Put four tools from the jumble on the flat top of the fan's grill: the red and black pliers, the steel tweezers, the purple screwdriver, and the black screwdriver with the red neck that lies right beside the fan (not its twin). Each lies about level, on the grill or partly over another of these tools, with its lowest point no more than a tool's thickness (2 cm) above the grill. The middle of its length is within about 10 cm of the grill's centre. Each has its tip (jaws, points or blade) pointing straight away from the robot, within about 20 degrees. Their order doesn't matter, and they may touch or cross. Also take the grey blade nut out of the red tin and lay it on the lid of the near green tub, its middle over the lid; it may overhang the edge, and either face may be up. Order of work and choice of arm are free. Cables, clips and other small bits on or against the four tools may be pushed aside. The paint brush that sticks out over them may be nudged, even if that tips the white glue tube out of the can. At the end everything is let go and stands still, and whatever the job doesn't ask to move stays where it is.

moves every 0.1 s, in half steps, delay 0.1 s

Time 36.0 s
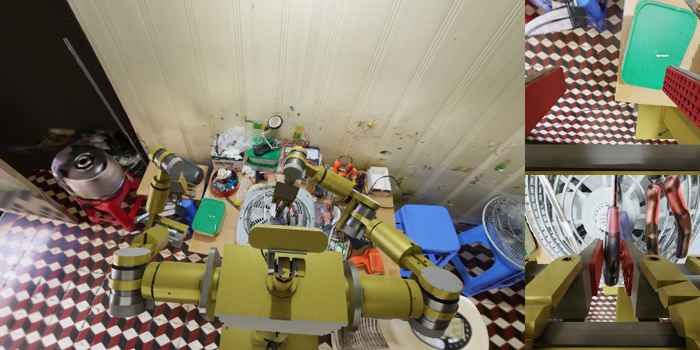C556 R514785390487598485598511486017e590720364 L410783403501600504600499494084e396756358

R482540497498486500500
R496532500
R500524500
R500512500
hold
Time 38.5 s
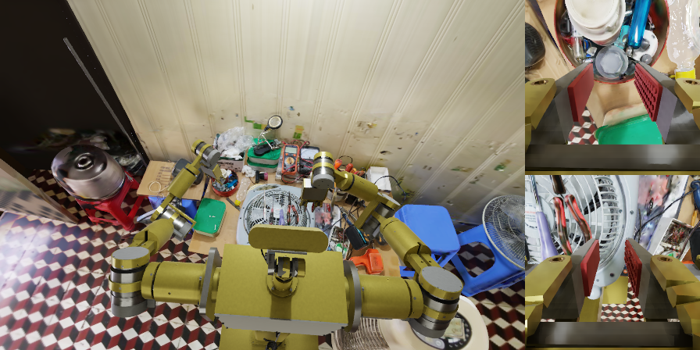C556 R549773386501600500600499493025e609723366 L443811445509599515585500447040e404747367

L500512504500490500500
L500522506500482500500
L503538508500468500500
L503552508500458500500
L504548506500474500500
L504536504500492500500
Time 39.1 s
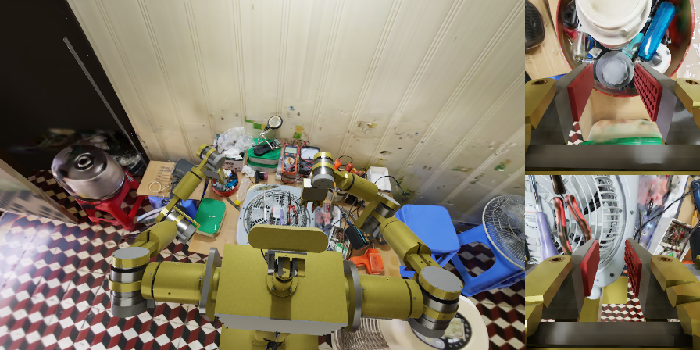C556 R549773386501600500600499493025e609723366 L444819447505598517595501469040e408750366

L502528504
L502526502
L500514500500500500495
L500504500500500500495
L500500500500500500490
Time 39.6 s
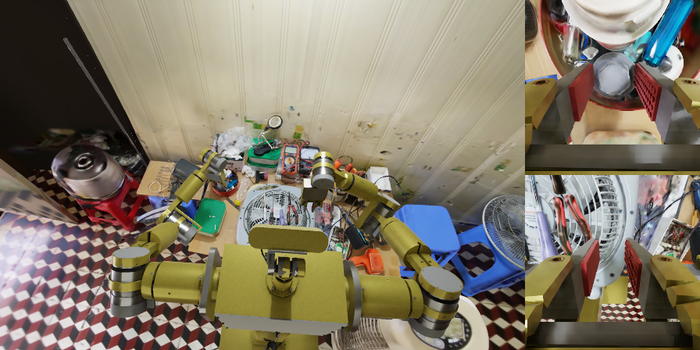C556 R549773386501600500600499493025e609723366 L444825448505598517596501472034e409751365

L500500500500500500490
L500500500500498500490
L500500500500498500490
L500500500500500500495
L500500500500500500495
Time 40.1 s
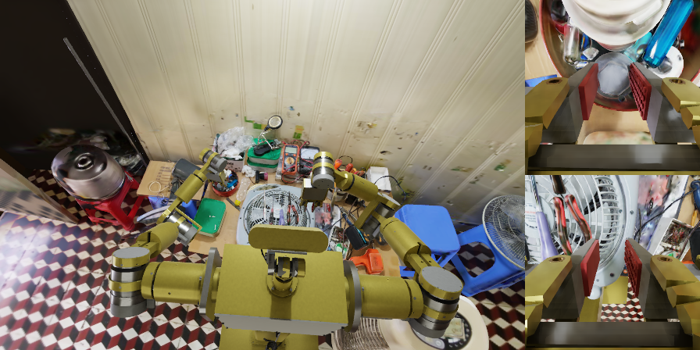C556 R549773386501600500600499493025e609723366 L444825448504598517596501472030e410751365

L500500500500500500495
L500500500500500500505
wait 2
L500486500
L500472500
L500454502
L500438502
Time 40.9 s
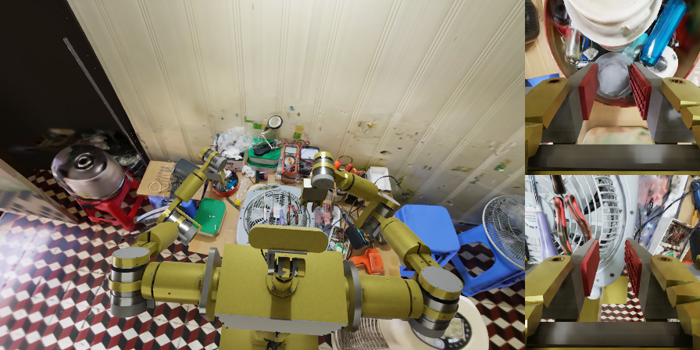C556 R549773386501600500600499493025e609723366 L444820447504598517596501472030e409751364

L494434474500496498500
L488440449500492498500
L480472417500486500500
L474496396502480500500
L476516389500482500500
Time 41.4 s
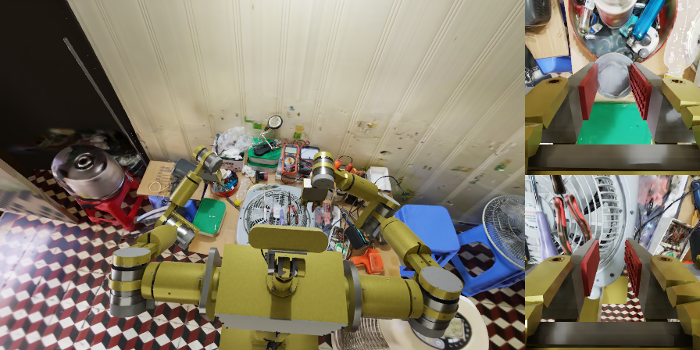C556 R549773386501600500600499493025e609723366 L441808431503598518599500483030e407757359

L482522395500486500500
L493530426500492500500
L503538454
L502532476
L501524490
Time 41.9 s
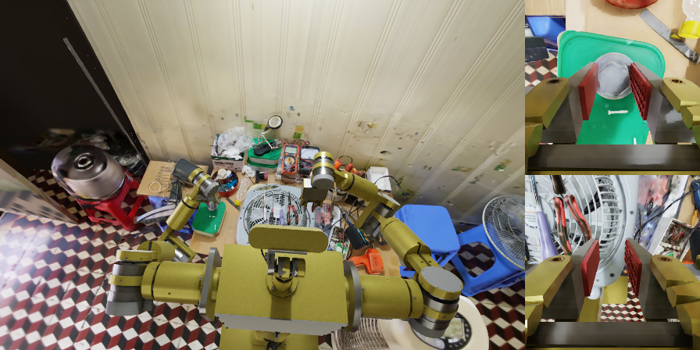C556 R549773386501600500600499493025e609723366 L438816414502598518599500490030e404769345

L500512498
hold
hold
hold
L500500500500500500521
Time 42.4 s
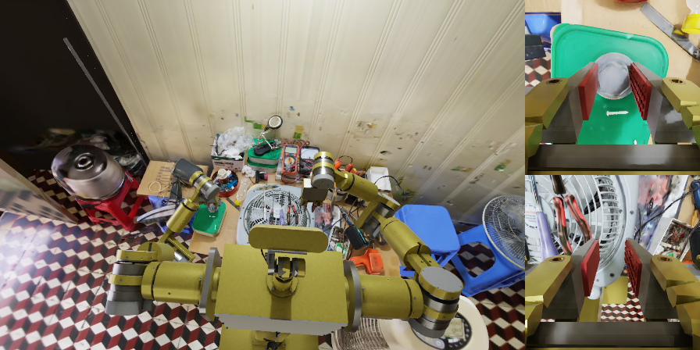C556 R549773386501600500600499493025e609723366 L439816414502598518599500489030e404770344

L500500500500500500521
L500500500500500500516
hold
hold
hold
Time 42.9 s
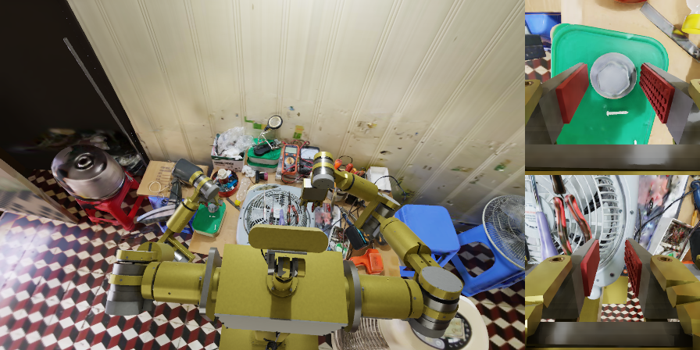C556 R549773386501600500600499493025e609723366 L439816414502598518599500489049e404769344

hold
L500486498
L500472496
L491440491
L485414487
L465416490500500498505
L443424492500500498505
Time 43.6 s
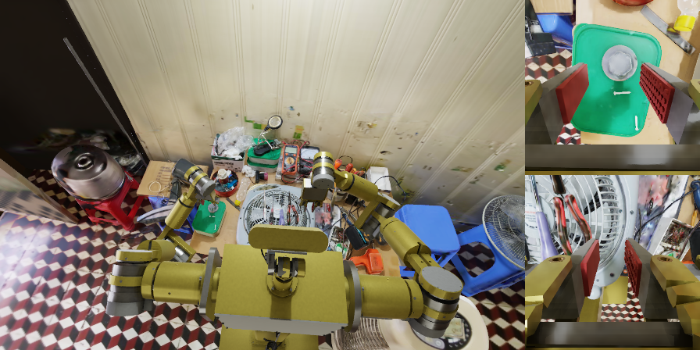C556 R549773386501600500600499493025e609723366 L435801410502599517599500490050e404766348

L452448495502500500505
L472468498
L488484499e508498503
L498496502e510500501
L502500500
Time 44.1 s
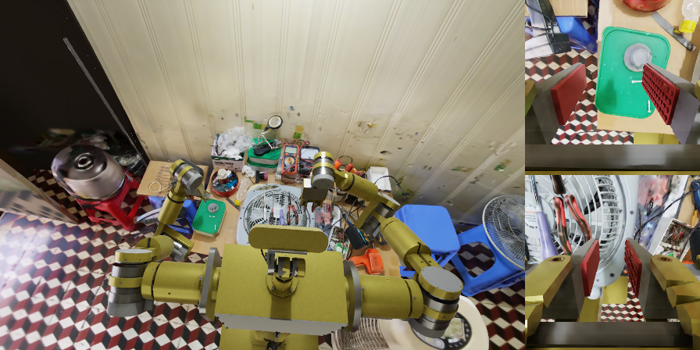C556 R549773386501600500600499493025e609723366 L427793410502598518599500490053e403764351

hold
hold
hold
hold
hold
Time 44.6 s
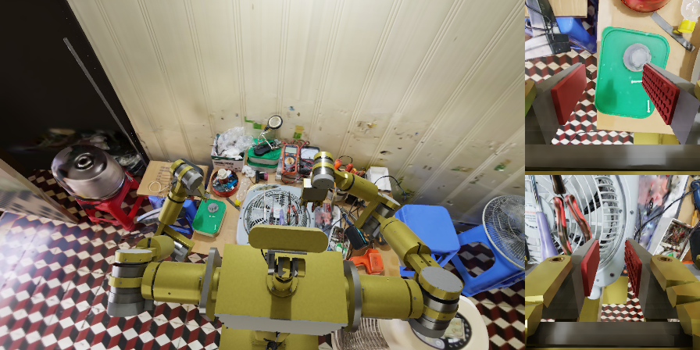C556 R549773386501600500600499493025e609723366 L427793410502598518599500490053e403764351

hold
hold
hold
hold
hold
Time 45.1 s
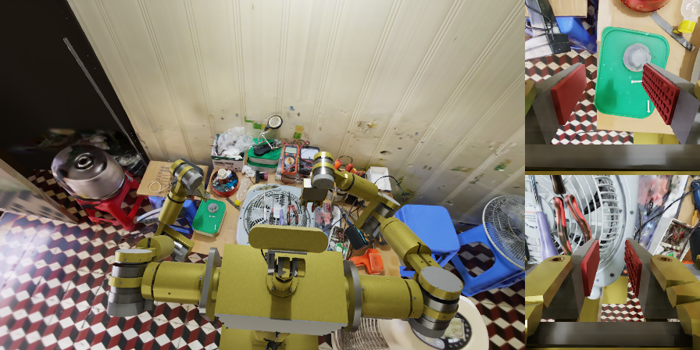C556 R549773386501600500600499493025e609723366 L427793410502598518599500490053e403764351

hold
hold
hold
hold
hold
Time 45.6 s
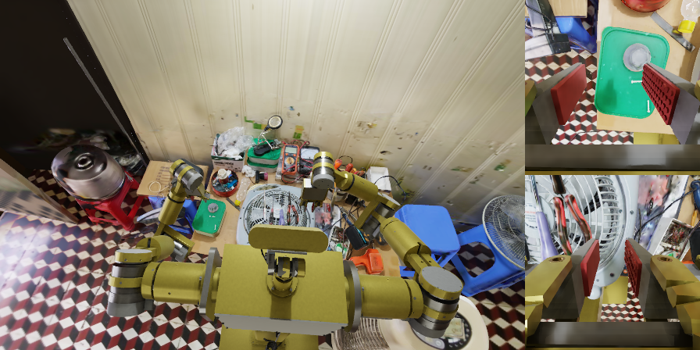C556 R549773386501600500600499493025e609723366 L427793410502598518599500490053e403764351

done
